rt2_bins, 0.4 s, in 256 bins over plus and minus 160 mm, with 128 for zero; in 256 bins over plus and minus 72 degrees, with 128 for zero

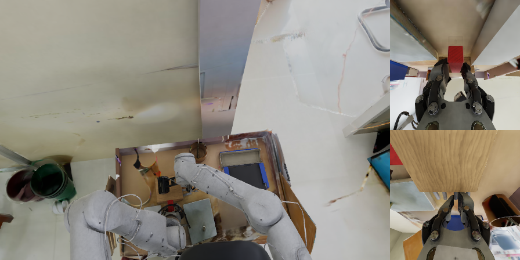R 444 32 40, 0 -1 -100, 100 6 0, 9. L 335 112 50, 47 2 -88, -5 100 -1, 26. Camera 185 26 1280, 38 -3 -93, -8 -100 0

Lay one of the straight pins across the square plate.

0 128 121 129 128 128 128 255 129 128 129 128 127 128 255
